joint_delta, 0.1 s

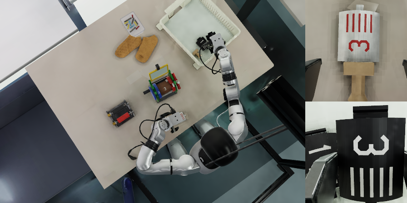R joints -65 -41 -8 44 0 57 16, 442 -341 105, 75 -25 -62, -17 -97 19, 50. L joints -78 74 -74 -33 -50 38 -41, 203 57 60, -8 -54 -84, -99 12 1, 71. Camera 188 191 1474, 11 -7 -99, -55 -84 0

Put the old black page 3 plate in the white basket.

R492498505498501497503489 L500500500500500500500501
